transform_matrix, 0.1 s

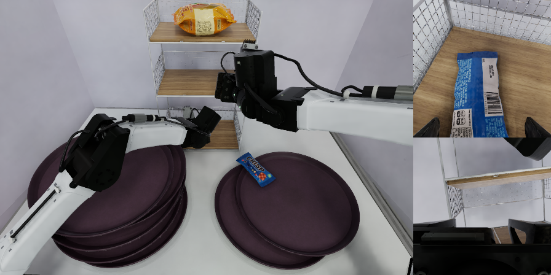R 460 -71 319, 97 10 -21, -8 99 12, 78. L 536 73 50, 77 21 -60, 28 -96 2, 79. Camera -84 5 589, 75 0 -66, 1 -100 1
right matrix: -0.221 -0.076 0.972 0.460 0.105 0.989 0.101 -0.071 -0.970 0.124 -0.210 0.319; gripper: 0.078
left matrix: 0.569 0.277 0.775 0.536 0.180 -0.961 0.211 0.073 0.802 0.020 -0.596 0.050; gripper: 0.079

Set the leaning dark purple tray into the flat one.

right matrix: -0.379 -0.128 0.917 0.442 0.153 0.968 0.199 -0.111 -0.913 0.216 -0.347 0.304; gripper: 0.072
left matrix: 0.578 0.213 0.787 0.518 0.082 -0.976 0.203 0.069 0.812 -0.053 -0.582 0.060; gripper: 0.080
